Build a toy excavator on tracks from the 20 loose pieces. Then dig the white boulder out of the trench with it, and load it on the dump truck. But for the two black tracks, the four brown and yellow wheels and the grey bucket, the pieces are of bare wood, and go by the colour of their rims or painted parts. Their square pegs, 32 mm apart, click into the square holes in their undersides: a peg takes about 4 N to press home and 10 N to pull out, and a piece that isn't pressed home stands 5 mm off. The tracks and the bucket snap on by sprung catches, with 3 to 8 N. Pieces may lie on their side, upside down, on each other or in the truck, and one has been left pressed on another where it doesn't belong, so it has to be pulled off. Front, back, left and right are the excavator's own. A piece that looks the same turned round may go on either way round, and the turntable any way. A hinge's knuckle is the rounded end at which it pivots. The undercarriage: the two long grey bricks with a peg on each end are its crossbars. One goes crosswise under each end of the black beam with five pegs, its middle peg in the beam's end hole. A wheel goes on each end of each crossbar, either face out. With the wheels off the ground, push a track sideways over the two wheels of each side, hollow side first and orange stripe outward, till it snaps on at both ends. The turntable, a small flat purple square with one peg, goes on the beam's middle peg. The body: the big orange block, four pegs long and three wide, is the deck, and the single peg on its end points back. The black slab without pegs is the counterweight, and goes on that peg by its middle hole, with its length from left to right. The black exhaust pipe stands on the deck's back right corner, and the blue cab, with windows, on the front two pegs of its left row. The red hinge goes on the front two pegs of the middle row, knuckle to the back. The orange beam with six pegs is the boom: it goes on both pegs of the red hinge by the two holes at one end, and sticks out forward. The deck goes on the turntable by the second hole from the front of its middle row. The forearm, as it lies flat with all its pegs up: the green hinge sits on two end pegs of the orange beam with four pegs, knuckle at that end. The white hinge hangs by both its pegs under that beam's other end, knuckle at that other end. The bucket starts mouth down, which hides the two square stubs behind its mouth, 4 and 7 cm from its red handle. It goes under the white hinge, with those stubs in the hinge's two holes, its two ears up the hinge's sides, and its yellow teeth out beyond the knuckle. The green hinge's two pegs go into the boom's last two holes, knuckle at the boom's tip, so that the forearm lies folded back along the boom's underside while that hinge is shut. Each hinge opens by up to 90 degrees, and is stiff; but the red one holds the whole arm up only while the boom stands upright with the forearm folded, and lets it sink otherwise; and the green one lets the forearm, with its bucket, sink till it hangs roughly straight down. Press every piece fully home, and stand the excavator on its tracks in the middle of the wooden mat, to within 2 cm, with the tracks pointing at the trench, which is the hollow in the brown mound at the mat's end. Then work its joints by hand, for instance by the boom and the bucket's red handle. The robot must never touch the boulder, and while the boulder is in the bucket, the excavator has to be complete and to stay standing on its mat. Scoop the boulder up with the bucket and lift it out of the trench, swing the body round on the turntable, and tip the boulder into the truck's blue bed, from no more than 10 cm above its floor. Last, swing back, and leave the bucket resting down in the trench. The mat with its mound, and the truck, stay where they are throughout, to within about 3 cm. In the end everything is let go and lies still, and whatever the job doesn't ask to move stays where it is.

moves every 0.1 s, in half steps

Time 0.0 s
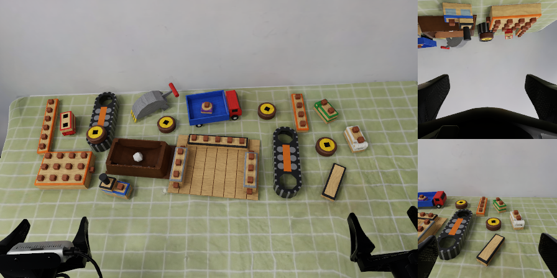C557 R569637297490520597600501510100 L422640297493530595401491495100

L500488504493500503478
L500476509486500507478
L499456522475502512490
L499442536468504513500
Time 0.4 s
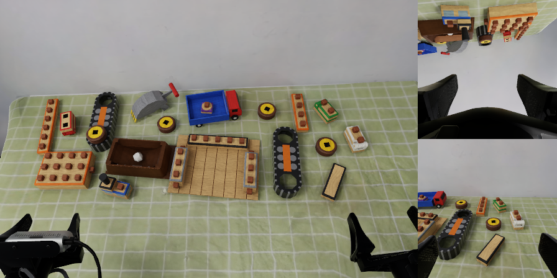C557 R569637297490520597600501510100 L421636299492539592401485497078

L500442553464508512500
L500446562461508511500
L499458573463512511500
L499468578462512509500
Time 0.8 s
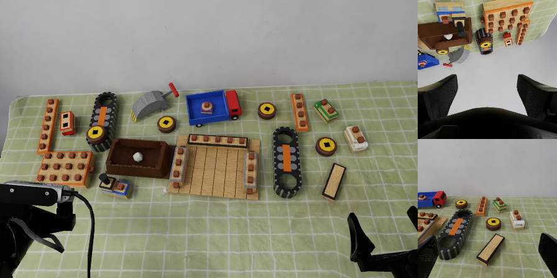C557 R569637297490520597600501510100 L421627309492558581403478506078

L501482559474510506500
L500492562475510503500
L497500570473512504500
L498500567475512503500
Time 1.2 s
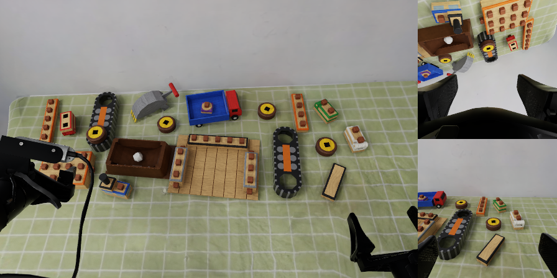C557 R569637297490520597600501510100 L420626320495570572404476516078

L497506570477512502500
L495514575476514500500
L493518576476514500500
L493526576477514498500
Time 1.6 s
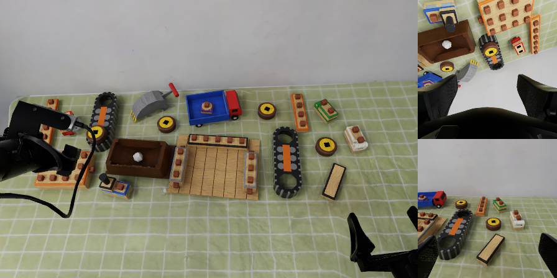C557 R569637297490520597600501510100 L419629332499579561406478527078

L493532576477514498500
L493536574479514497500
L494542571480516496500
L492548568480516494500
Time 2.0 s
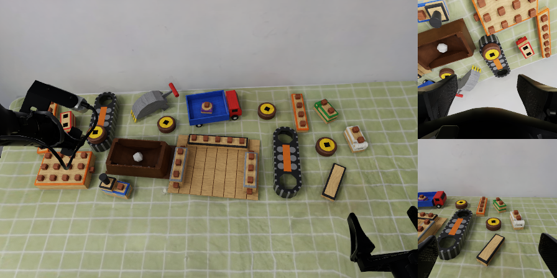C557 R569637297490520597600501510100 L417635344504586550409483537078

L493548565481516493500
L493554561481516493500
L494558558483514492500
L493556552484514494500
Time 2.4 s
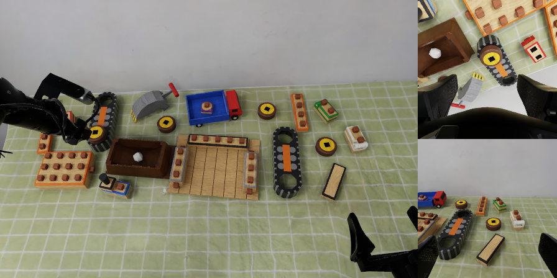C557 R569637297490520597600501510100 L415645354510591540412489546078

L497540537489510494500
L497534528491508495500
L498530523493506494500
L499530522495506494500
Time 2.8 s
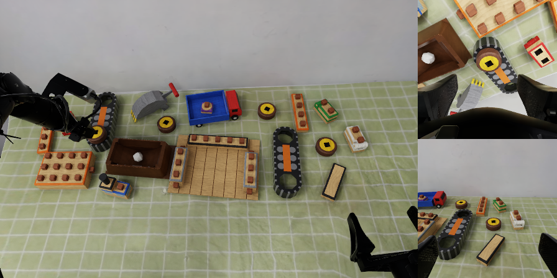C557 R569637297490520597600501510100 L414651359514593535414494551078

L500526520495506494500
L501522517495506494500
L501518513496504495500
L501516513496504495500
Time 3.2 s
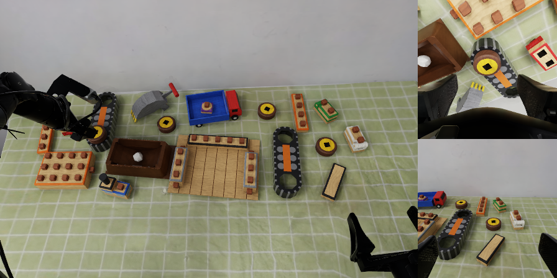C557 R569637297490520597600501510100 L414655361516593532416496553078

L501514511496502495500
L501514511496502495500
L502512510
L503508507
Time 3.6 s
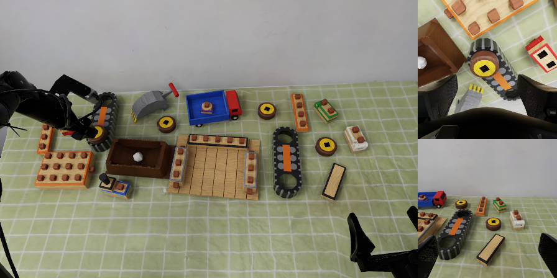C557 R569637297490520597600501510100 L413657363517594531416497554078

L504504505
L504502503
L504500503
L504500503
L504500503
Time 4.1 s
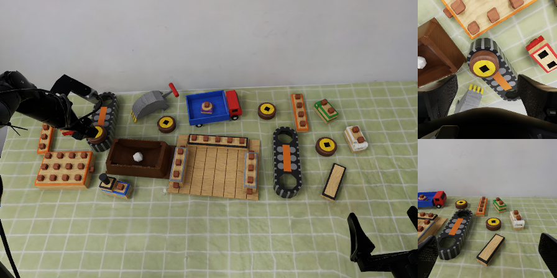C557 R569637297490520597600501510100 L413657363517594530416498554078

hold
hold
hold
hold
L502512504
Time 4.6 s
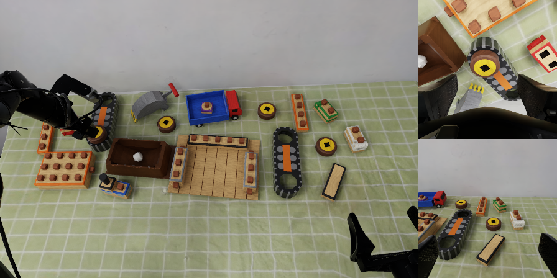C557 R569637297490520597600501510100 L413657364518594530416499554078

L503524507
L508536512
L511542515
L509540515
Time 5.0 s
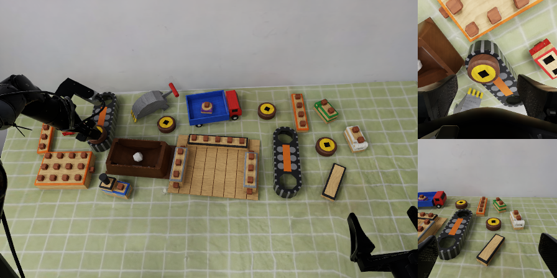C557 R569637297490520597600501510100 L414662365519594529416500554078

L512536512
L511530510
L511524508
L510522507
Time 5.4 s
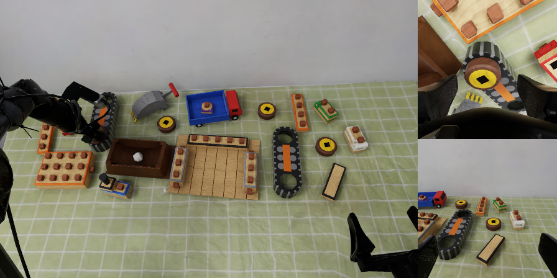C557 R569637297490520597600501510100 L414667366519594529416500554078

L509516505
L509516505
L509520505
L509518505
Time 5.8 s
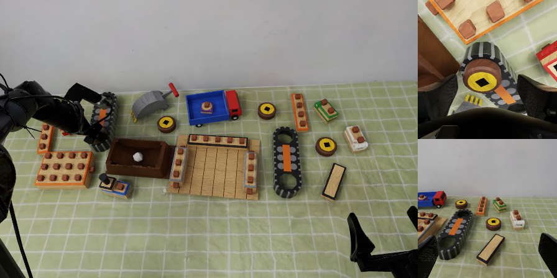C557 R569637297490520597600501510100 L415669367519594529416500554078

L507514501
L506508499
L506506499
L506506499
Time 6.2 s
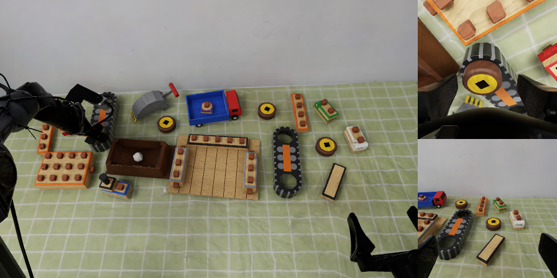C557 R569637297490520597600501510100 L415670367519594529416500554078

L506506499
L504504500
hold
hold
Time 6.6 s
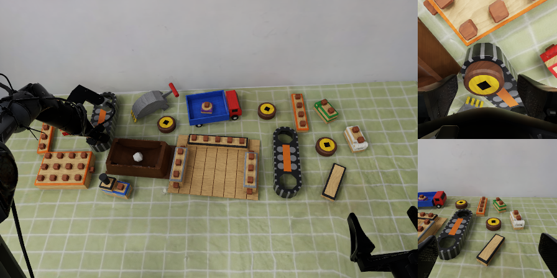C557 R569637297490520597600501510100 L416670367518594530416499554078

hold
hold
R508500503495504498500 L500500500500502500460
R516498506487510495500 L500500500500502500460
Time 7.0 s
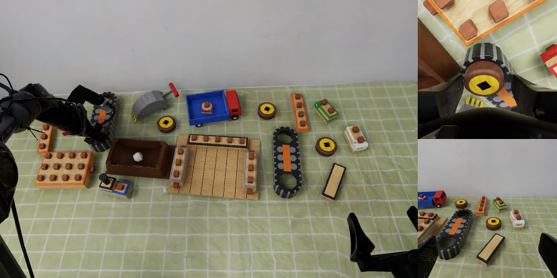C557 R569637297491522597600501509100 L416670367518594530416499554057

R529496511477516493500 L502482499500500500475
R540492514471520489500 L502464499500500500488
R543490517465522492500 L527450501500506500488
R544490519464520495500 L549438506500512500488
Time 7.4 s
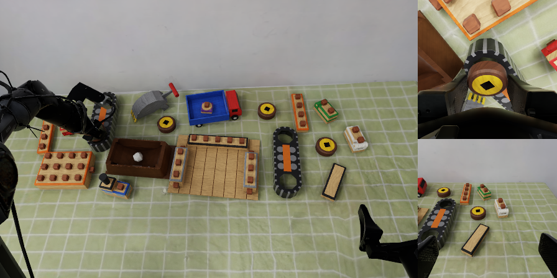C557 R575636299502537593600498498100 L418667368519594529417500556051

R531492514474514497500 L545448506501512502490
R529494515477510498500 L554458503501514502490
R533494520475510498500 L563464502501518502490
R537492522473510499500 L574462503501520502490
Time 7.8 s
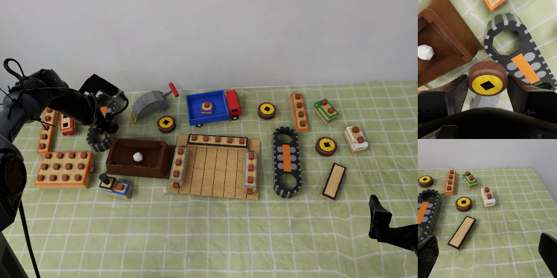C557 R580635302510550586599495491100 L428662369522594527422500563051

R539490526474508506500 L581464500501522502490
R530490521483502506500 L554472497501514502490
R531486528486498509500 L553476495501514502490
R534484535485498509500 L560476496501516502490
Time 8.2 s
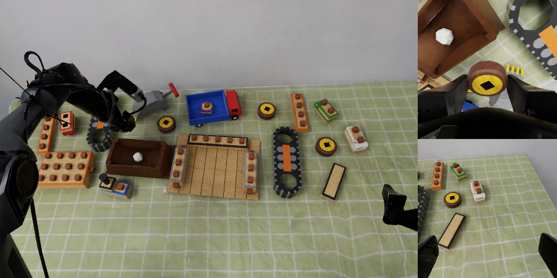C557 R587633305512560579599497487100 L440660368525594525429500571051

R524488528488500508500 L573476495502520504490
R514492516494500505500 L585478489502522504490
R504498505 L584482487501522502490
L581484484501522502490
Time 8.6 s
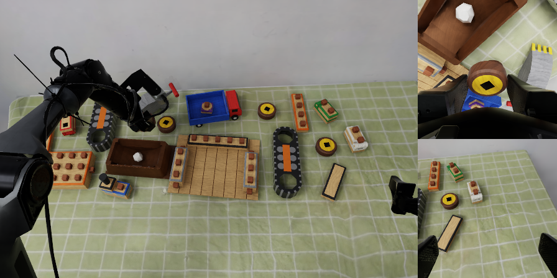C557 R589632308511563577599499487100 L452659367527594522437500578051

L580486482501522502490
R499498503 L579490481501522502490
L578494477501522502490
L579498474499522503490
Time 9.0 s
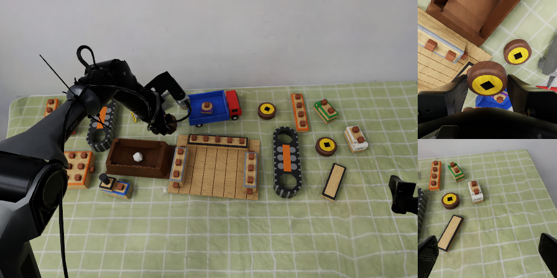C557 R589632308510564577599500487100 L469657363531593519449499586051

L576500473499522503490
L576500469499522503490
L575498467502522504490
L574500465502522504490
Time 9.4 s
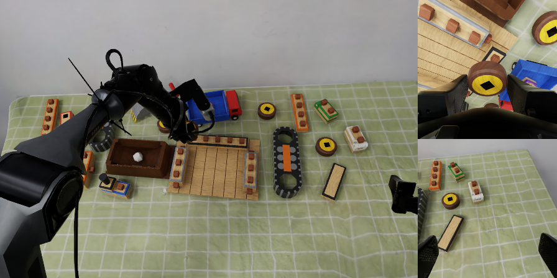C557 R589632308510564577599500487100 L482658357533593514460500592051

L573500464501522502490
L573500462501522502490
L570500461501522502490
L571500458501522502490
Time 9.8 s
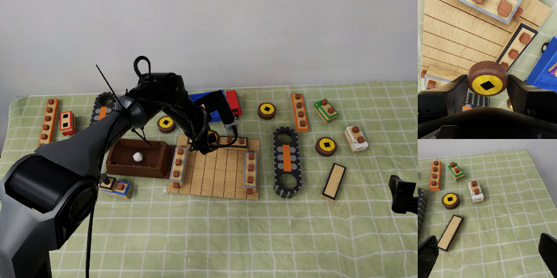C557 R589632308510564577599500487100 L495659350534593510472500596051

L570502456501522502490
L567502455501522502490
L566502452501522502490
L565502450501522502490
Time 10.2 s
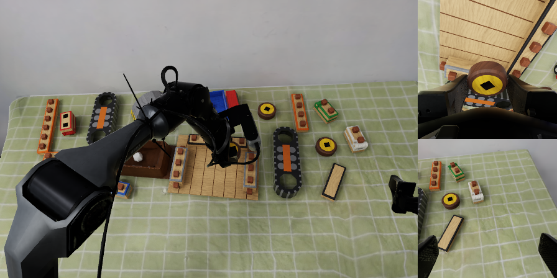C557 R589632308510564577599500487100 L507660342535593505484500599051

L564502448501524502490
L561504447503524501490
L560506443503524501490
L560506443503522501490
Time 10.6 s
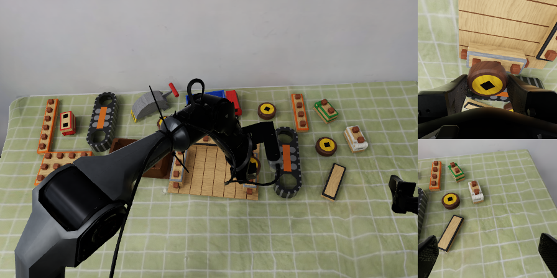C557 R589632308510564577599500487100 L518661332535594501497501600051

L559508442503522501490
L557510442503520501490
L556508445504520500490
L555510443504520500490
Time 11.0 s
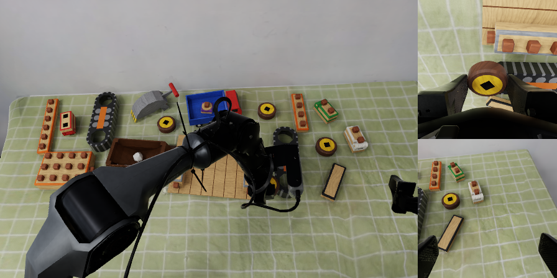C557 R589632308510564577599500487100 L527664321535594496509501600051

L553514442504522498490
L551516443504522498490
L550520441504520498490
L546520439504518498490
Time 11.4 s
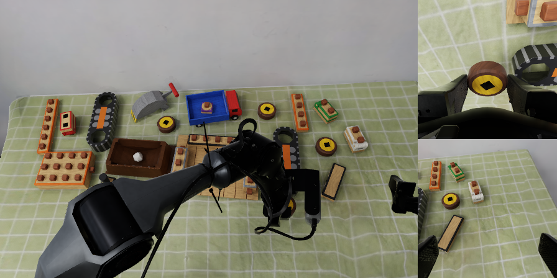C557 R589632308510564577599500487100 L535668310534594492521501598051

L542520443504516498490
L531516457502514499490
L520520471502510499490
L514524478502508499490
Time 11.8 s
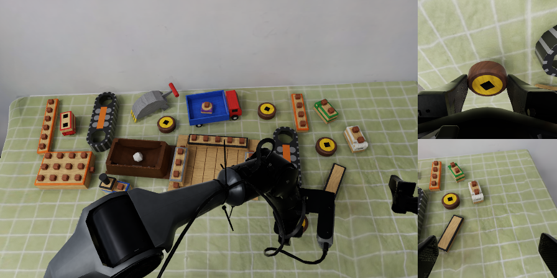C557 R589632308510564577599500487100 L540671302534594490528500596051

L512524483
L510522484500504500490
L508514489
L505512496
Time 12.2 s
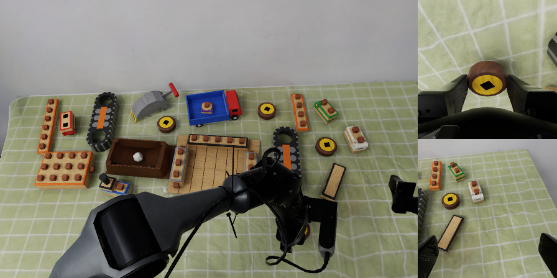C557 R589632308510564577599500487100 L541675300533594490531500595051

L504512498
L503514501
L502518499
L502516499
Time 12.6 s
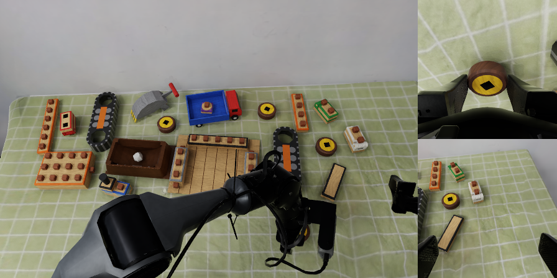C557 R589632308510564577599500487100 L542677300533594490531499595051

L502510499
L502504499
hold
hold
